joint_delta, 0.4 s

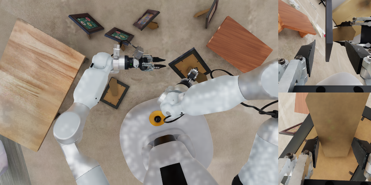R joints 38 69 -108 119 -27 29 -84, 311 -247 321, 19 -57 -80, -64 54 -54, 46. L joints -2 -71 82 -48 -99 11 74, 402 -113 327, -33 -94 -9, -58 13 81, 46. Camera 467 -19 1162, -20 8 -98, -31 -95 -1

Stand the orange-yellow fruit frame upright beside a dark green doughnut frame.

R504501501500501502502455 L501499499503499501503500
